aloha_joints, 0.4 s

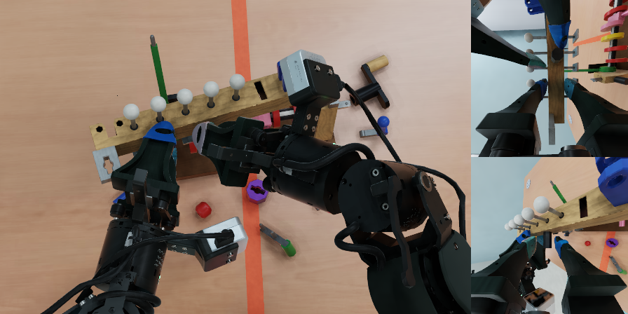R joints 1 8 -21 112 55 -21 -54, 275 31 226, 48 71 -52, 12 -64 -76, 28. L joints 8 -41 50 110 69 10 39, 277 81 218, 96 -25 -14, -13 7 -99, 26. Camera 40 25 918, 30 -2 -95, -6 -100 0
[0.146, -0.717, 0.871, 1.924, 1.203, 0.175, 0.674, 0.28, 0.009, 0.144, -0.362, 1.954, 0.962, -0.366, -0.949, 0.31]

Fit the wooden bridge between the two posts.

[0.146, -0.717, 0.871, 1.924, 1.203, 0.175, 0.674, 0.00, 0.041, 0.138, -0.398, 1.898, 0.979, -0.374, -0.907, 0.30]
